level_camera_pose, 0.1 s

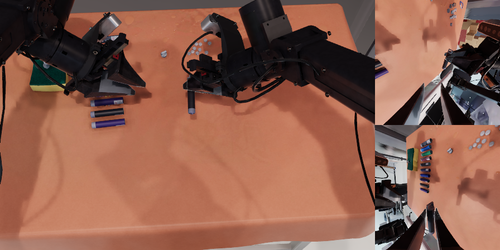R 9 748 413, -71 70 10, 70 70 16, 12. L -93 721 398, 76 63 -14, 64 -76 7, 26. Camera 850, 0 91 42, 100 0 0
R502687353429570510570570516012 L477680350576563486564424507026

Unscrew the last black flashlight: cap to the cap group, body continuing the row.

R493684356419557512557582495000 L479678350583554485554416494026
